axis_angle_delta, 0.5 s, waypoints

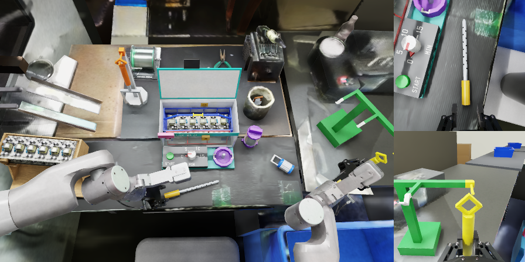R 355 -494 165, 51 -85 -14, -86 -52 1, 16. L 313 70 57, 11 -40 -91, -97 -26 0, 33. Camera 150 -1 865, 41 -4 -91, -3 -100 3

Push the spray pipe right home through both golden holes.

right position: -0.4 -1.1 -0.3; rotation: 0.32 0.00 -0.95 1.6; gripper: 0.0
left position: 0.0 0.0 -0.1; rotation: -0.56 0.25 0.79 0.1; gripper: 3.4
